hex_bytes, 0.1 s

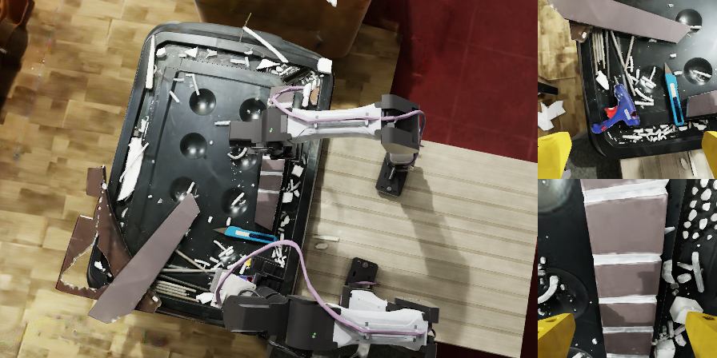R 14 1196 215, 1 100 0, 99 -1 -12, 78. L -55 991 -109, -46 87 17, 34 0 94, 94. Camera 1259, 0 99 12, 100 0 0

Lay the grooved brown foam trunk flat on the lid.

7FA8088777F78017FE2DE800800800800800800000
